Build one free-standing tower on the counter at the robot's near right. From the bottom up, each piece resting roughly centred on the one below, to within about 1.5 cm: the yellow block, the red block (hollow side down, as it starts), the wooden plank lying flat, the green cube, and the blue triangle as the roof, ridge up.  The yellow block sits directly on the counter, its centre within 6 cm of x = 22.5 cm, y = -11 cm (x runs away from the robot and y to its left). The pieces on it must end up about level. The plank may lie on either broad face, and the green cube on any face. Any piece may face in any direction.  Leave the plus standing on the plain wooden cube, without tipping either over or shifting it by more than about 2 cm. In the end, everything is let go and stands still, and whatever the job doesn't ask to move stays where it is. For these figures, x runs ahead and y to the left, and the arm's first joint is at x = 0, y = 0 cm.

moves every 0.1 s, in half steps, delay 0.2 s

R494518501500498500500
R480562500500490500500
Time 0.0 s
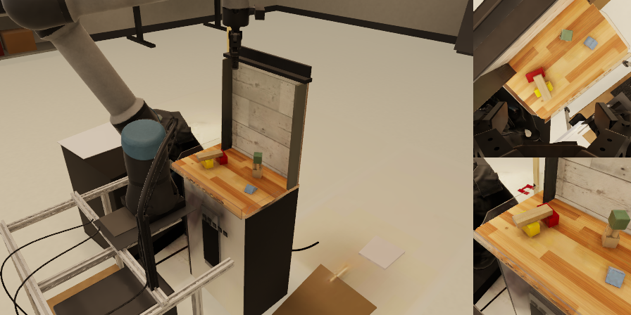C531 R497585524498600501498501400085

R455622500500482500500
R434666496500474498500
R421680492500472498500
R424662488498474498500
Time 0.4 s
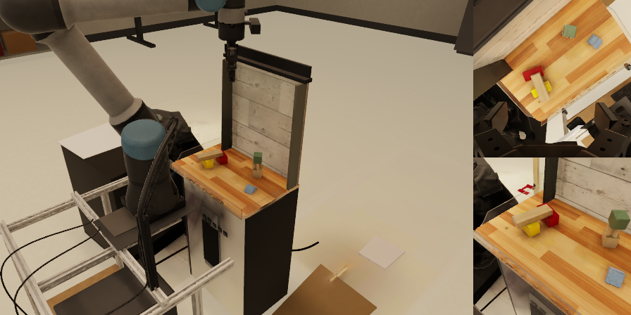C531 R491603524498600501507502400085

R443614490498482500500
R470556493498492500500
R489516498
R496504499
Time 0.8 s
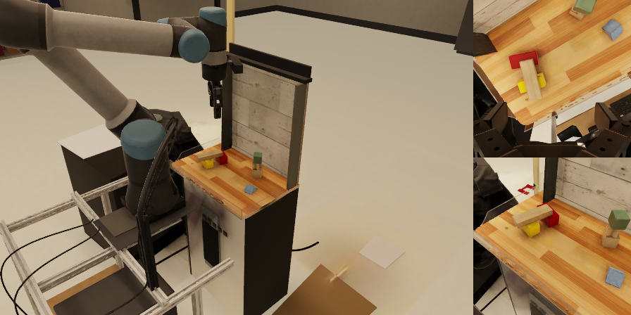C531 R481625522499600500519501402085

R496504499
R498504498
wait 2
R498510502
R503530514500494500500
R505560526500490500500
R501588538500484500500
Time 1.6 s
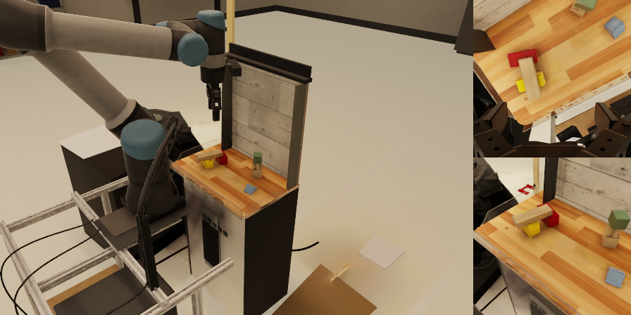C531 R480627523499600500520501402085

R492608542500482500500
R479616542500480500500
R468612534498482500500
R462600527498482500500
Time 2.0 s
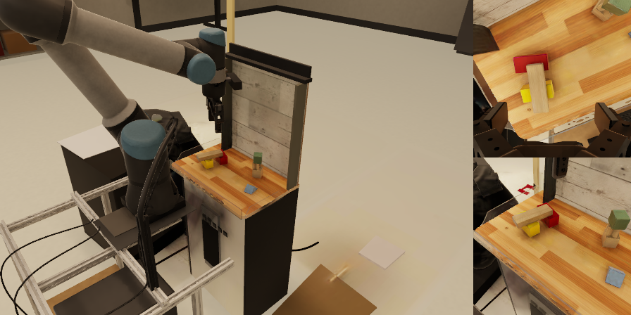C531 R480644530500600501530501405085

R463578517498486500500
R473550509500490500500
R486522503
R496506501
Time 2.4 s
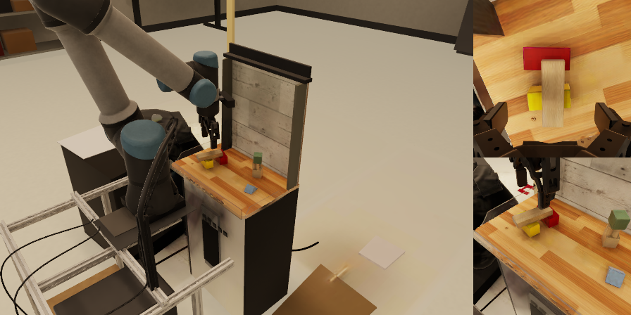C531 R474659534500600500539500408085

hold
hold
hold
R502506500500502500463
R504510497500502500463
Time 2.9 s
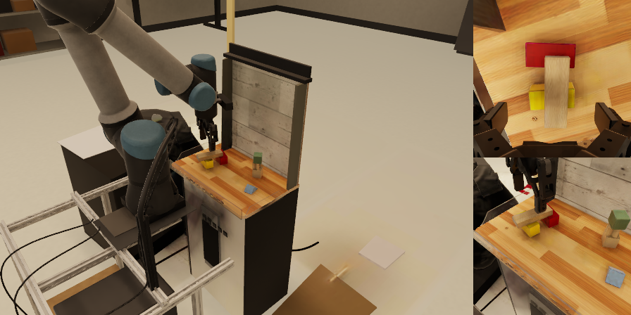C531 R473659534500600500540500408085

R506514497500502500464
R507514497500500500478
R507512497500500500493
R507512497
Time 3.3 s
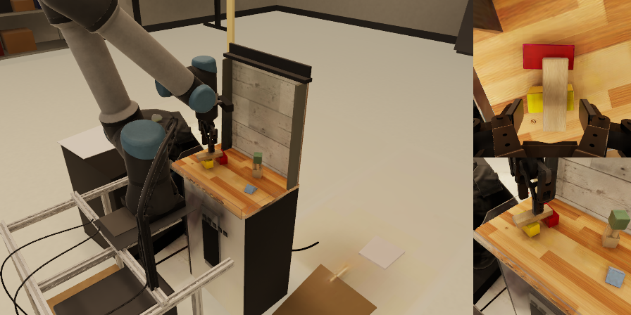C531 R474661533500600500539500408052

R504514497
R502520498
R500520498
R500520500
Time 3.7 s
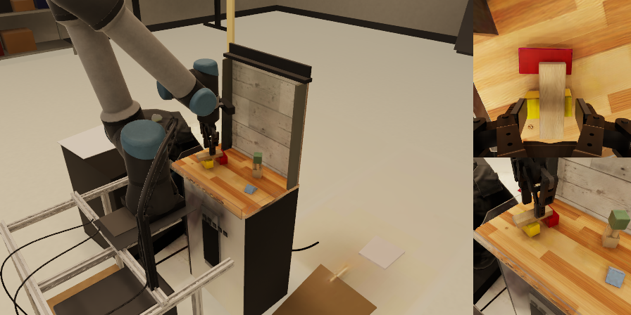C531 R475664533500600500539500408049

R500516500
R500514500
R500506498500500500460
R500500500500500500460
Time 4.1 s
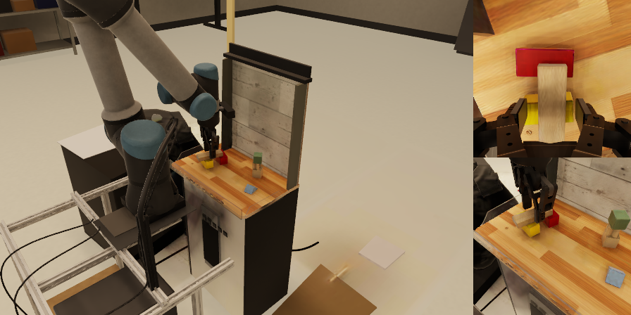C531 R475667533500600500539500408049

R500496500500500500460
R500496500500500500466
R500496500500500500474
R502496500500500500474
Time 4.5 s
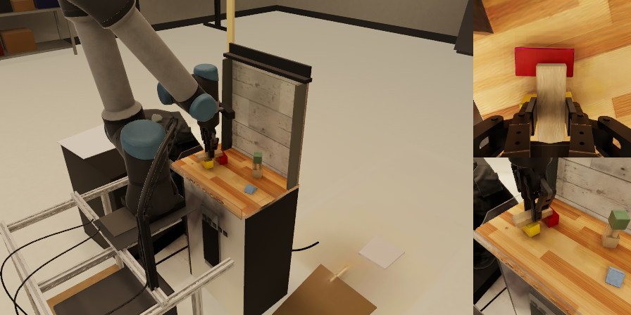C531 R475667533500600500539500408027

R502490502500500500474
R504484501
R503472504
R504468501
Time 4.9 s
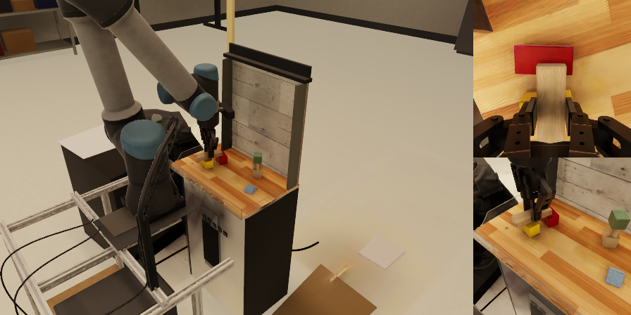C531 R474666533499600499539500408027

R504462501
R504464501
R503462504
R503470504
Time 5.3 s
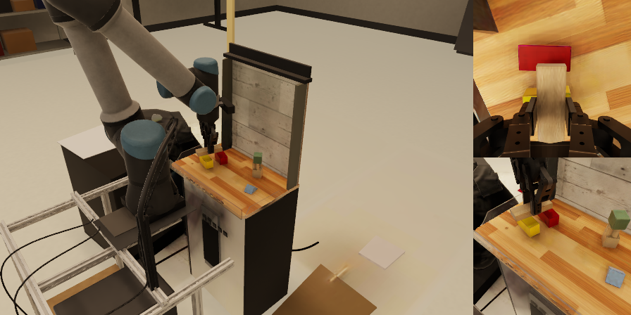C531 R474660533499600499539500408027

R504482501
R504494501
R504496501
R502496502
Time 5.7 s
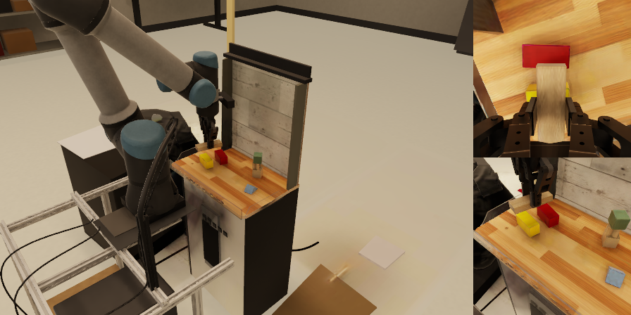C531 R475657533499600500539500408027

R502496502
R502498502
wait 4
R510508490500504500490
R536528463500512500490
R560554428500524500490
R565568402500530500490
R551564401500530500490
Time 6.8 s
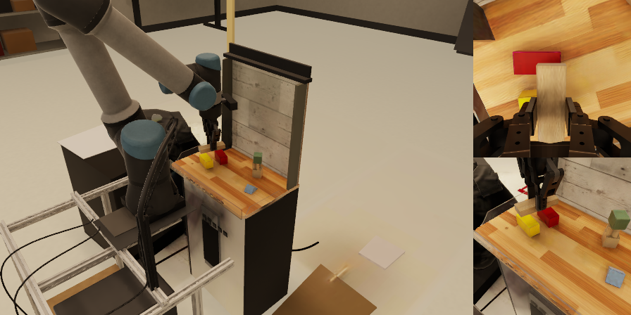C531 R480661527500600500533500406027

R529546425500520502490
R510524464500510502490
R500508490
R496502501
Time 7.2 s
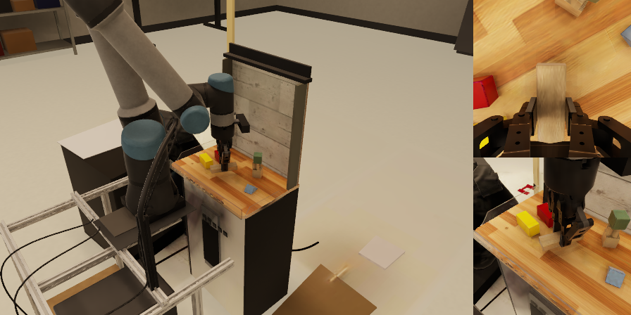C531 R488669514500600500519500402027

R496502499
R496502501
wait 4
R500506498
R500512498
R498516500
R498516500
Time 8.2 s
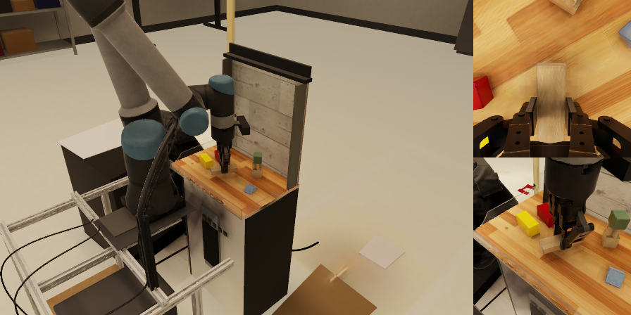C531 R487670513500600500519500402027

R498514500
R500514500
R500510500
R500508500
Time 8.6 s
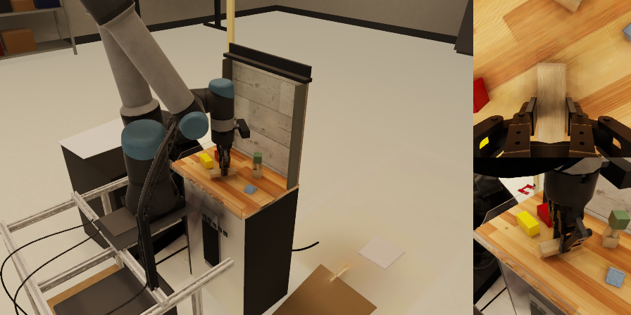C531 R487673514500600500519500402027

R500504500500500500518
R500502500500500500518
R498500500500500500518
R498500500500500500514
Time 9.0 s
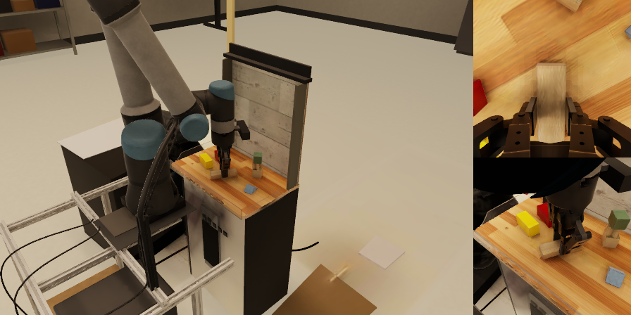C531 R487674514500600500519500402031

R498494500
R500486500
R500484500
R502486500
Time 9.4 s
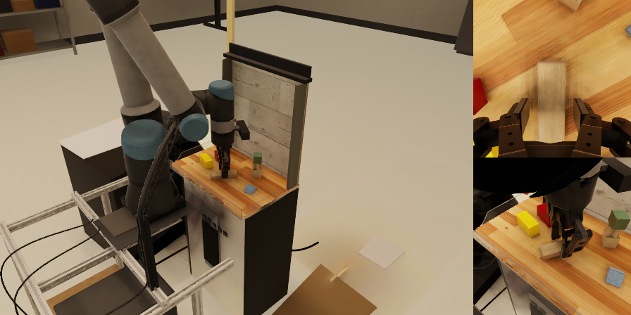C531 R487673514500600500519500402045

R504480499500500500535
R504470501500500500535
R504476501500500498535
R504488501500500498523
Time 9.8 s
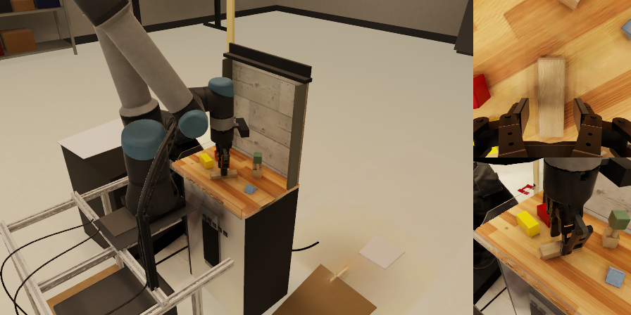C531 R487670513499600500519500402057

R504498501500500498511
R504498501
R502498500
hold
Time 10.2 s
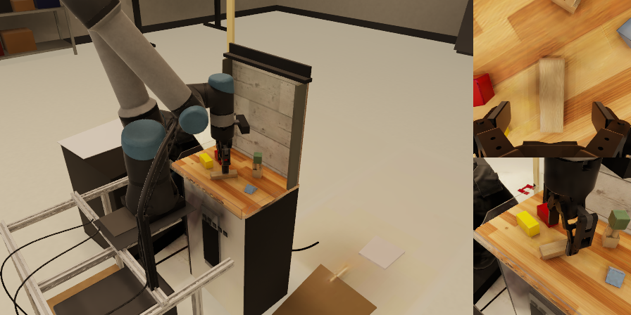C531 R487668514500600500519500402080

hold
R496498509500496498500
R482498534501486496500
R459498563502474489500
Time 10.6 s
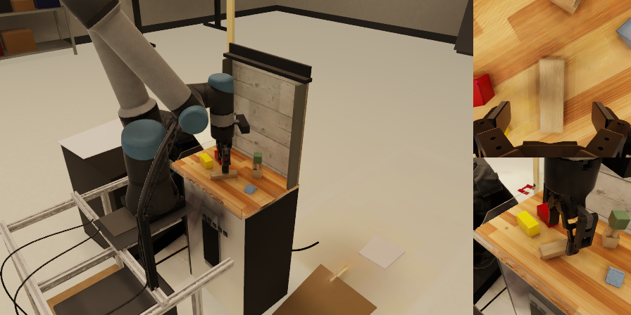C531 R487668514500600500519500402080

R438498583504466487500
R424496585505464485500
R426496575506468489500
R444498549504478491500
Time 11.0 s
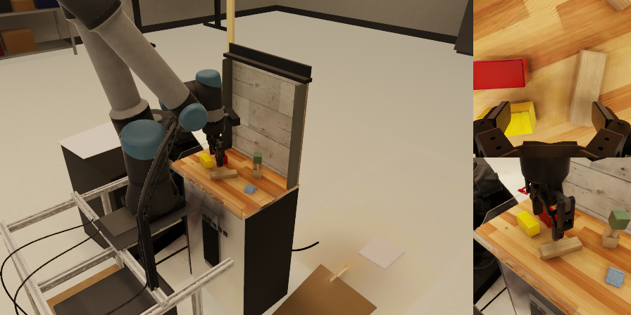C531 R478667527507600503537500407080

R471500522501490496500
R491502504
hold
hold
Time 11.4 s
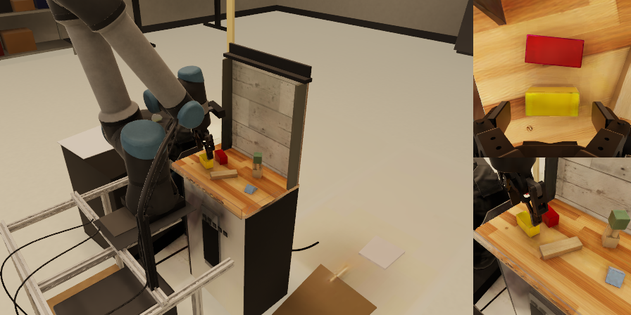C531 R471667533511599505546500411080

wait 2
R500506498
R500512498
R502522500
R502528502
R502524502
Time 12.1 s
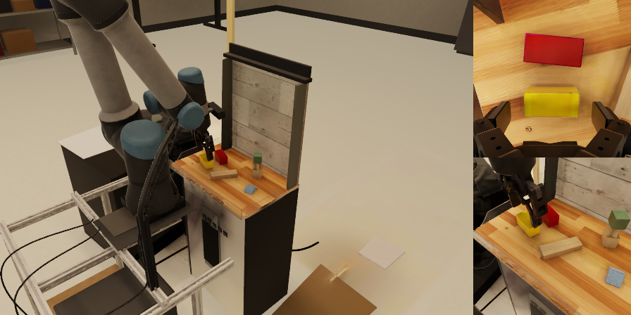C531 R471669533511599505546500411080

R500520500
R500516500
R500516500
R502512500
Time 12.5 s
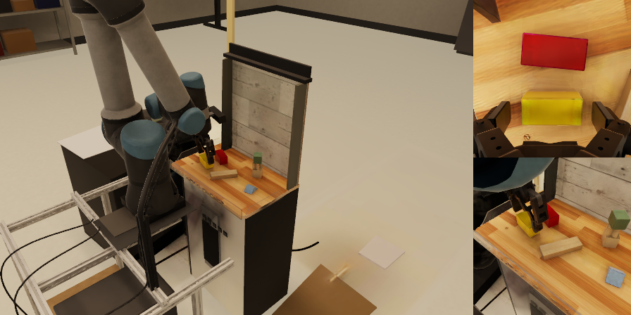C531 R472673533511599505546500411080

R500506498500500502460
R500500498500500502460
R498498498500500500460
R500496500500500500460
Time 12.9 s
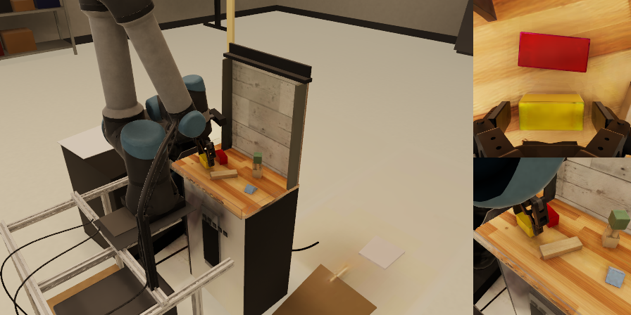C531 R472674533510599505546500411065

R500498500500500500460
R500496500500500500460
R500490500500498500460
R500484500
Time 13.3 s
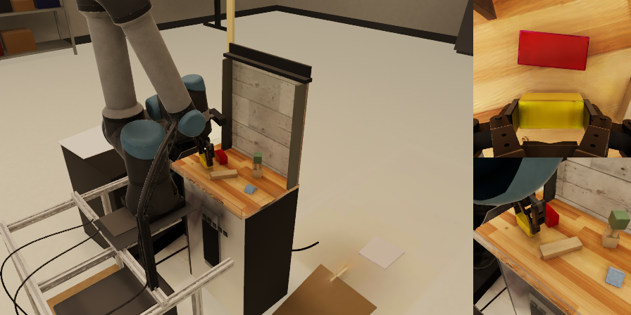C531 R471674533510599505545500411057

R500476500
R498470500
R498464500
R498464500
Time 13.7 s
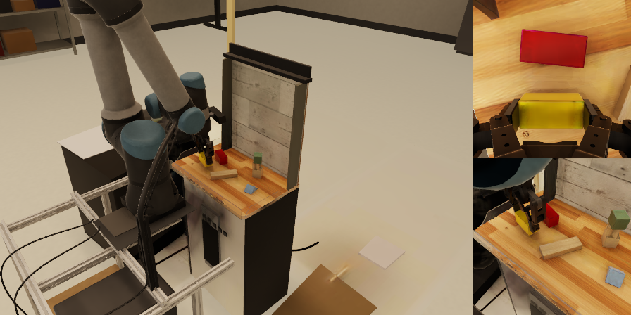C531 R471671532510599505546500411057

R500464502
R500464502
R500462502
R500470500
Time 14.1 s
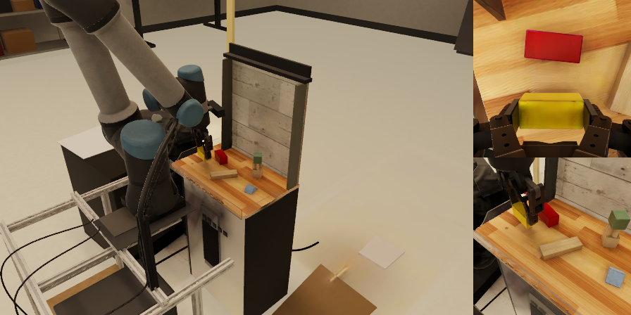C531 R470665532510599505546500411057

R500482502
R502494502
R502496502
R502496502
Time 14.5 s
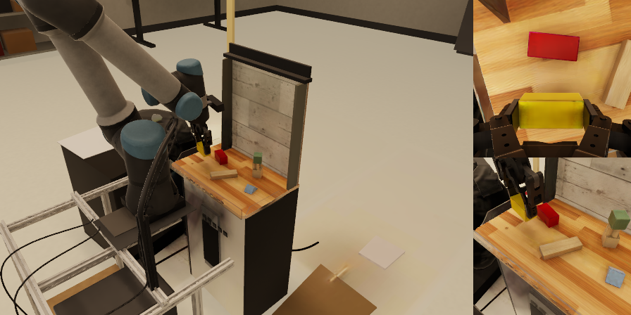C531 R470661532510599505546500411057

hold
hold
hold
hold
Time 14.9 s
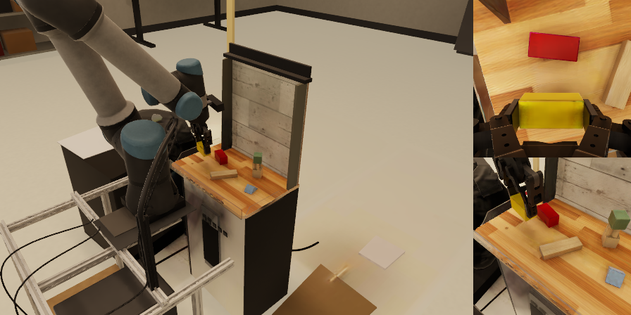C531 R470661532510599505546500411057

hold
R502500500502502500490
R506502497502508500490
R509502492500518500490
R514504487500528502490
R517506481498536502490
R522508476501544504490
R523508471499550504490
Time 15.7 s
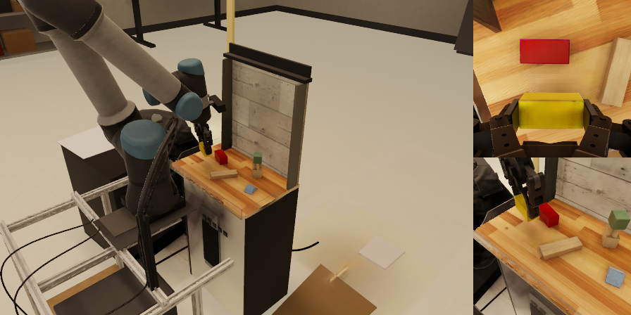C531 R473661531511599505533501405057

R527510469501558504490
R528510466501564504490
R530512462501568504490
R529512458499572504490
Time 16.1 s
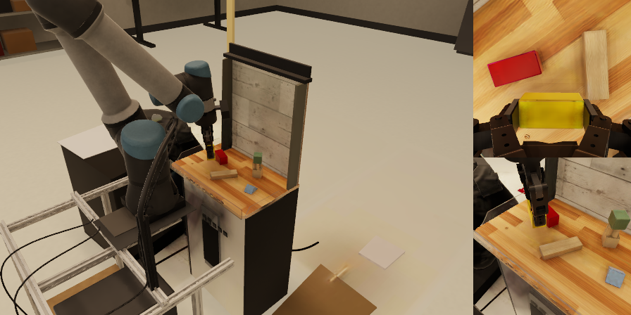C531 R478662526510600501499502400057

R528512454499576504490
R528512452499580504490
R527512450499582504490
R523514449499584504490
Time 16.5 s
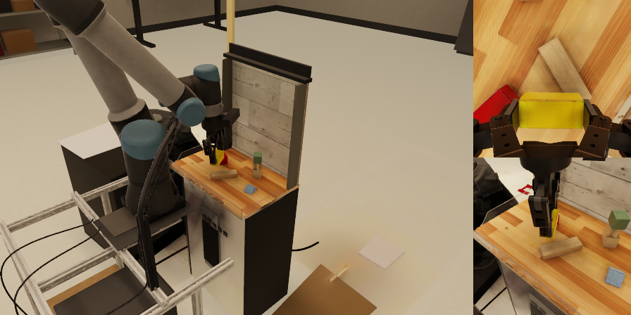C531 R484664518508600498454501411057

R521512447498584502490
R521512447498584502490
R516512446496584503490
R514512446496582503490
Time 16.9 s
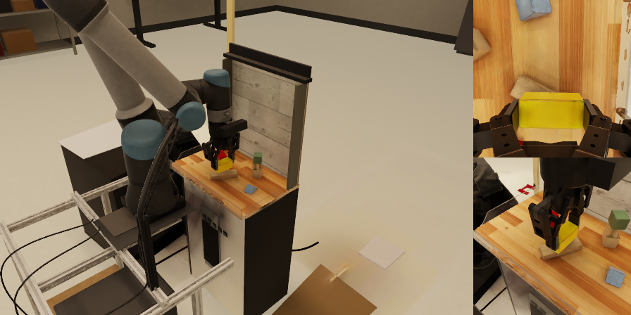C531 R488665509504600494416500446057

R511512449496578501490
R509512451496576501490
R506512454496572501490
R504510457496568503490
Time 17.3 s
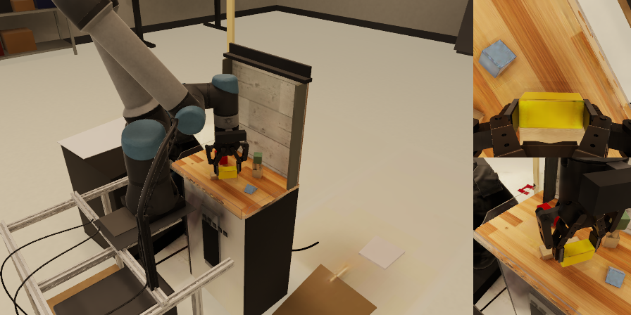C531 R491667500500600491400499494057

R503508461498562500490
R502508465498556500490
R500508469496550501490
R499508474496542503490
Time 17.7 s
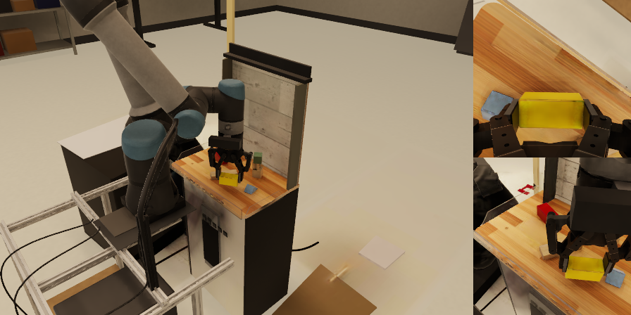C531 R493668493496599491406500533057

R498506478496534503490
R499504484498524500490
R498502490498516500490
R497502496500508500490
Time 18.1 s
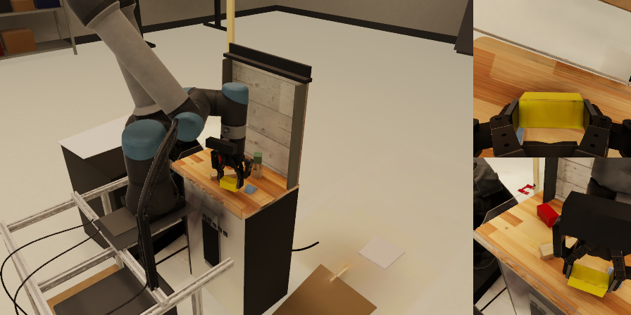C531 R493669489493599490416500554057

R496502499
hold
hold
hold
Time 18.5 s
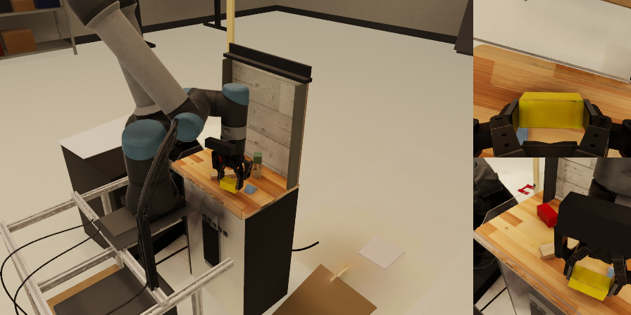C531 R493669488493599490417500556057

R498506500
R498510500
R500516500
R498518498
R498518498
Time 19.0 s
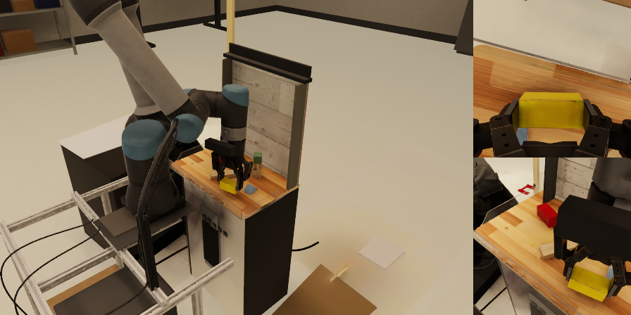C531 R493670488493599490417500556057

R498514500
R498510500
R498508500
R498504500500500500519
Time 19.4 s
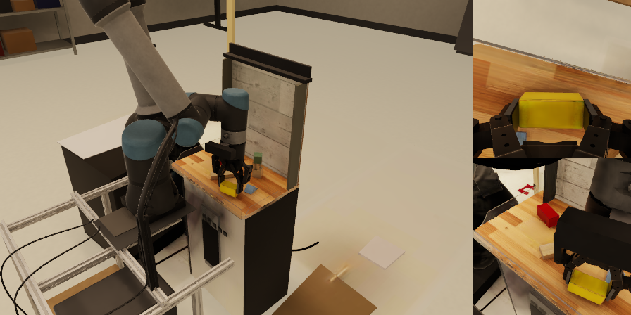C531 R493673488493599490417500557057

R498504500500500500519
R498502500500500500519
R498502500500498502514
R500492500
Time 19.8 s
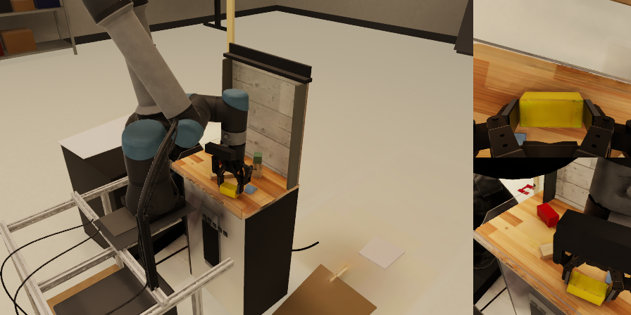C531 R493673488493599490418500557074

R500486500
R502476500
R502470500
R504464499
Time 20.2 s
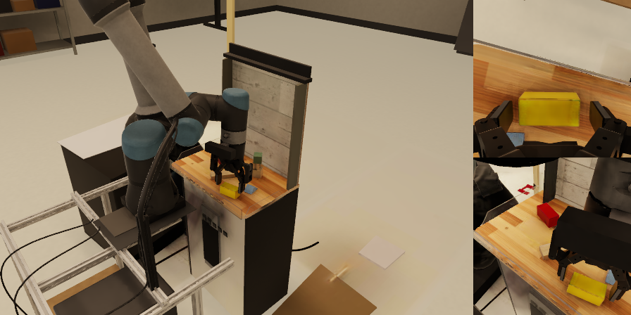C531 R492672488492599490417499556076

R504464499
R504468499
R504476499500500498474
R504484499500500498474
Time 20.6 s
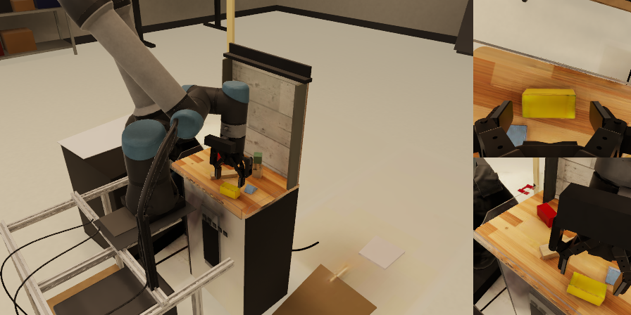C531 R492666488492599490417499556076

R504492499500500498475
R502494500500500500489
R502496500
R502496500
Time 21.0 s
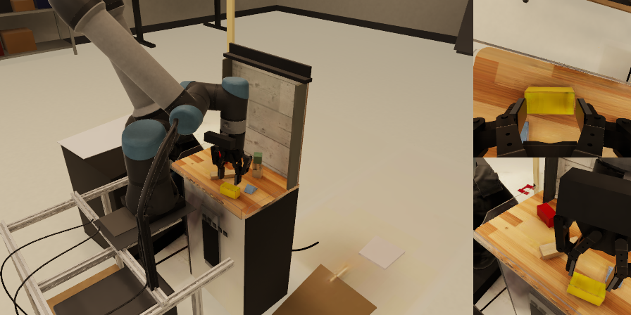C531 R492664488493599490417499556050

R504498499
R504498499
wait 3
R504500509500494498500
R509498537502478498500
R514498577506454499500
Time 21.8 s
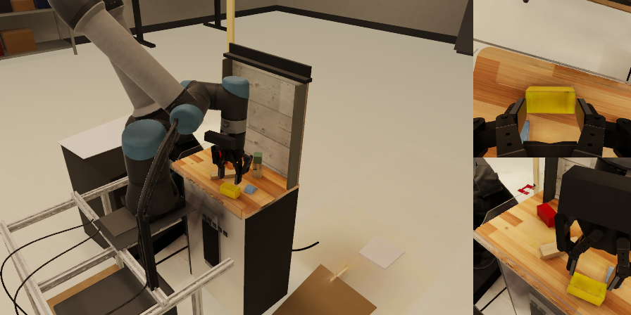C531 R493664489493599490417500556050

R512500618510432498500
R501504648512416498500
R482506666512410498500
R464510667510410500500
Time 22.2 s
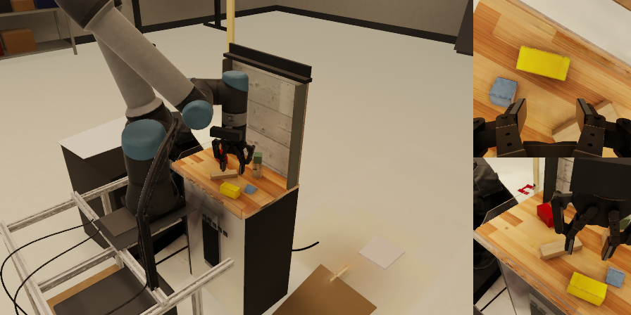C531 R495663507498600493402499522050

R449512654508420501500
R446512626508434501500
R458508583506458501500
R479506539502480502500
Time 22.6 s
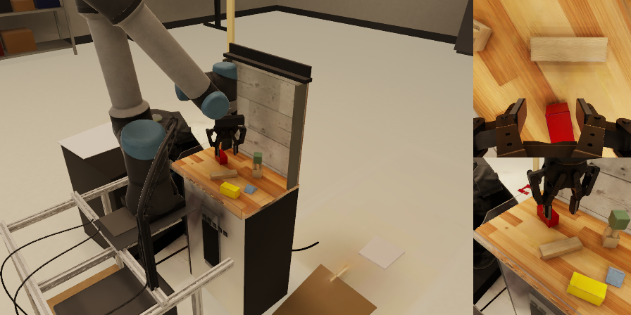C531 R487665534500600499404500471050

R494502509
hold
hold
hold
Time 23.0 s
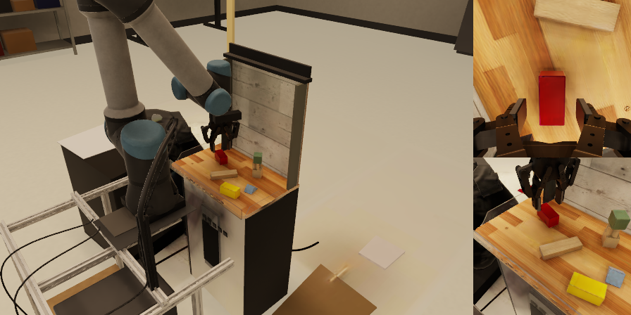C531 R485665539500600500407500463050

hold
R498506500
R498512500
R498522500
R498526500
R498526498
R498524498
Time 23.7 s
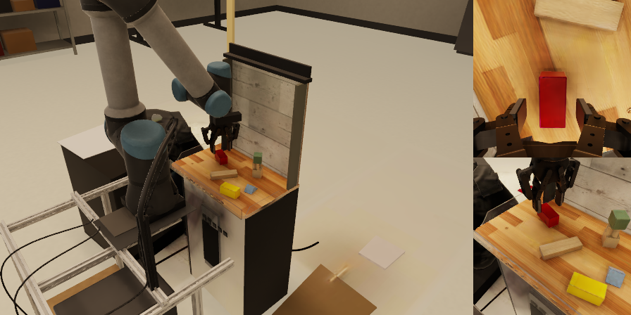C531 R485668539500600500407500463050

R496522499
R496520499
R496514499
R497512496
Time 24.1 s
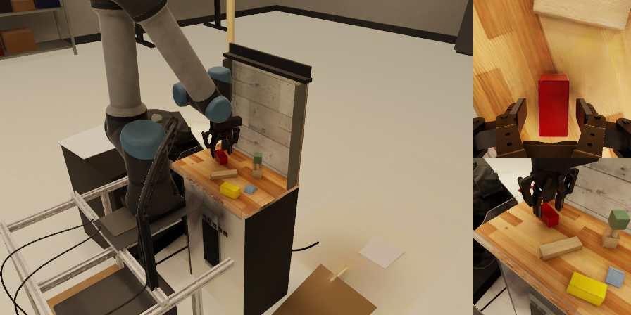C531 R485672539500600500407500463050

R498510498
R495506497500500500460
R496502499500500500460
R498500498500500500460
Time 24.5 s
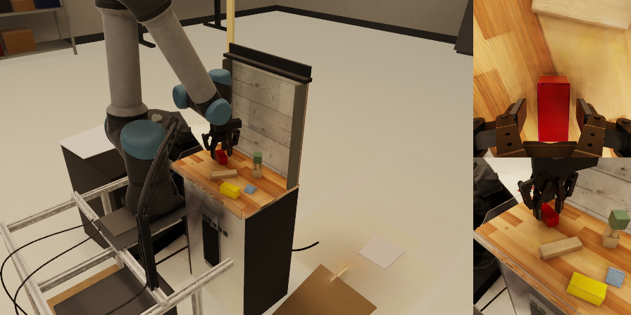C531 R485673539500600500407500463050

R498498498500500500465
R498494498500500500470
R498496498500500500470
R498490498500500500470
